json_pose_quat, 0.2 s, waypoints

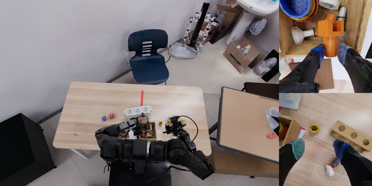R 256 -187 165, 65 28 -71, 39 -92 0, 44. L 205 24 85, 0 -17 -99, -99 -10 2, 19. Camera -176 15 1324, 50 2 -86, 4 -100 1
{"right": {"position": [0.256, -0.187, 0.165], "rotation": [0.077, -0.906, -0.181, -0.375], "gripper": 0.044}, "left": {"position": [0.205, 0.024, 0.085], "rotation": [0.065, 0.739, -0.668, 0.056], "gripper": 0.019}}

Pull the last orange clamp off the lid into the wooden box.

{"right": {"gripper": 0.045}, "left": {"position": [0.208, 0.024, 0.074], "rotation": [0.058, 0.738, -0.669, 0.060], "gripper": 0.003}}
